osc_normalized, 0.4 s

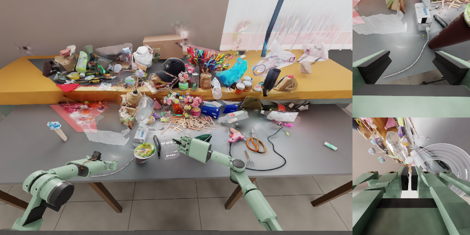R 606 6 118, 54 82 -20, -55 16 -82, 4. L 484 329 124, 63 -14 -77, -23 -97 -1, 75. Base. Head 0 45. Camera 106 1 787, 71 0 -70, 0 -100 0

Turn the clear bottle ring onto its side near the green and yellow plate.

[-0.023, -0.031, -0.060, 0.081, 0.101, -0.094, 1.00, 0.000, 0.000, 0.000, 0.000, 0.000, 0.000, -1.00, 0.000, 0.000, 0.000, 0.000, 0.000]
